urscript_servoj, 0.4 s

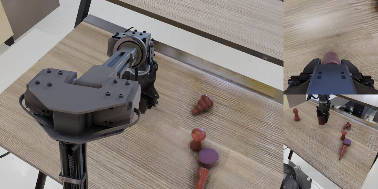R joints 18 20 8 2 64 31, 332 102 52, -3 0 -100, -26 -96 1, 34. Camera -27 -108 585, 55 31 -78, 49 -87 0
servoj([0.3059, 0.3461, 0.1400, 0.0398, 1.1117, 0.5424])
rq_move(84)

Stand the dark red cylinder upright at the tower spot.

servoj([0.2009, 0.2815, 0.2825, 0.0466, 1.0167, 0.4500])
rq_move(118)
